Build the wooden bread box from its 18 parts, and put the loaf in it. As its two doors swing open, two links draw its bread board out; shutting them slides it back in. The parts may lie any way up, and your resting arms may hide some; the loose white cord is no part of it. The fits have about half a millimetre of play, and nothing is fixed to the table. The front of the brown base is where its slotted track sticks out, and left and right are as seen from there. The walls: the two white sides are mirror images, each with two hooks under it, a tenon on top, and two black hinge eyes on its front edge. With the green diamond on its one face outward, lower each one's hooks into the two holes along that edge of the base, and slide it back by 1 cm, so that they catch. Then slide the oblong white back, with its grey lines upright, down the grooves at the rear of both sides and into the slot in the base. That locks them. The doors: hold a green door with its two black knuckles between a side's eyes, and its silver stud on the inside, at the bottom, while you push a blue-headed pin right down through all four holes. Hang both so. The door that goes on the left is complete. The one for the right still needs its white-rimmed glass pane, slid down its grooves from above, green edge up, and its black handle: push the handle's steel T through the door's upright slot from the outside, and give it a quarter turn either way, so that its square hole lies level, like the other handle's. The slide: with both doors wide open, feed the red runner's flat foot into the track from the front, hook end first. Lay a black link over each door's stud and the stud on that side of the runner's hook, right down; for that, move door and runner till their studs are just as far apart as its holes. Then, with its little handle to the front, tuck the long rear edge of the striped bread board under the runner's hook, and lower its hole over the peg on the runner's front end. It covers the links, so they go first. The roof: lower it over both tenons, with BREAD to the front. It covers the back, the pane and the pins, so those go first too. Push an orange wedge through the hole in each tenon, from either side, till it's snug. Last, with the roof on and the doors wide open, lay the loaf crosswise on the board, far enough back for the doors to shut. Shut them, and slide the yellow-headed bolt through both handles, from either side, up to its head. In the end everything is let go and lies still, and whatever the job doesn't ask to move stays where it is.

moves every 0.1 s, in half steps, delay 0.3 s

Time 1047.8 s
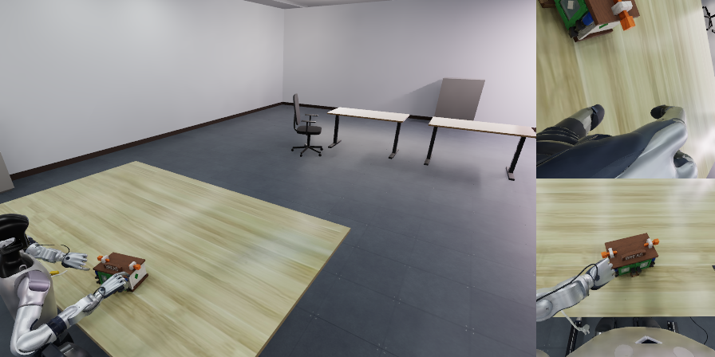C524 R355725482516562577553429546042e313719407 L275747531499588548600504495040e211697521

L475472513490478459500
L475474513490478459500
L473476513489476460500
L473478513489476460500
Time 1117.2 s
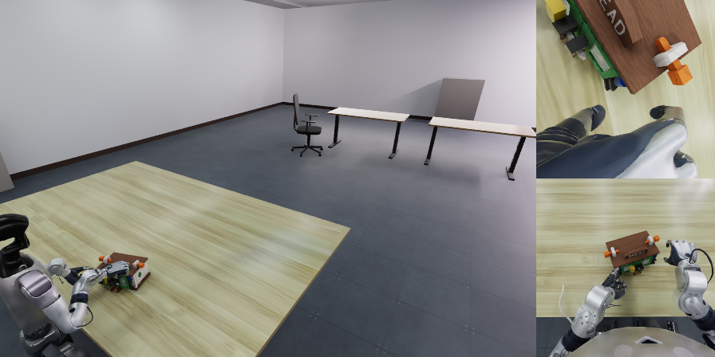C524 R338740511507587548565460564040e321736442 L289751526574510567494600492040e227740488

R527454461525496491500 L480484510516504511500
R533456451527496490500 L479484511518504513500
R540456432527496487500 L475482516522506517500
R528456458526498488500 L481486512516504511500
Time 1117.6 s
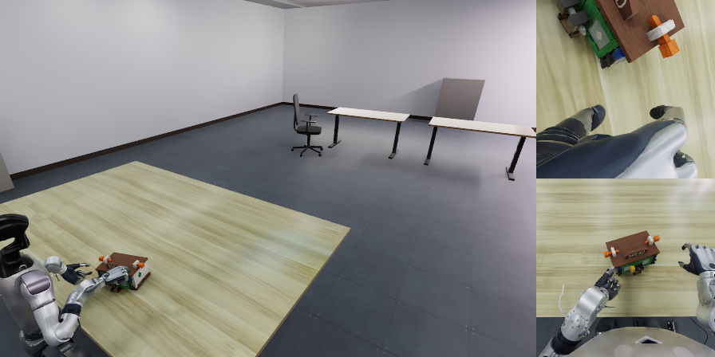C524 R344736501510580559562449560040e321731426 L285748528576507564487599505040e223738491

R529450460526498486500e472472456 L481486512518504513500
R534454450526498486500 L480486513519504514500
R541458431526496486500 L476484515522506517500
R532462453521496489500 L483488511516502511500
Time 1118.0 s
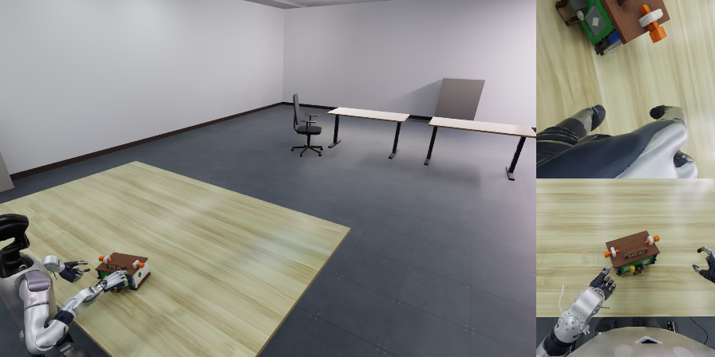C524 R349730491512571569558438553040e317723413 L282745530579506562479596517040e219736493

R519468481515498490500 L480486513520504516500
R510478496507500493500 L473482517526506522500e476476525
R505488497 L467478519533508529500e469468529
R507490496 L470476519534508528500
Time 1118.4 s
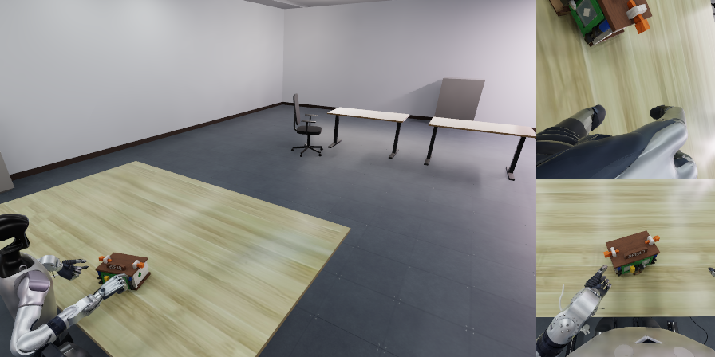C524 R353727482514563576555431548040e313719407 L279743532580506559472592528040e216734496

R505490497 L472478516534508528500
R503494498 L471478518536510530500
R502496499 L471478518536508530500
L473480517533508529500
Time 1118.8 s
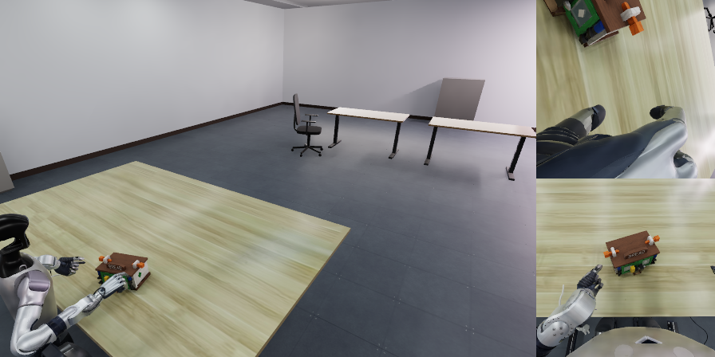C524 R354726483515562577553430547040e313719407 L275740534582509556461581544040e213730500

L481484515524504518500
L483486514521504518500
L483486514521502518500
L481484515525504520500
